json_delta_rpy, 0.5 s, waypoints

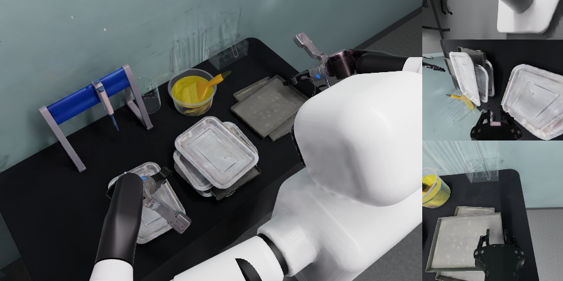R 514 -403 77, 62 10 -77, 6 -99 -9, 42. L 407 208 117, 34 -54 -77, -8 80 -59, 25. Camera -82 375 1103, 44 -31 -84, -57 -82 0

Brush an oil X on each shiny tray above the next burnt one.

{"right": {"position": {"x": 45.0, "y": 139.9, "z": 33.7}, "rotation": {"roll": 28.4, "pitch": -6.5, "yaw": -21.0}, "grip": 0.65}, "left": {"position": {"x": -9.9, "y": -67.3, "z": 6.9}, "rotation": {"roll": 2.4, "pitch": 1.3, "yaw": 1.2}, "grip": 0.38}}
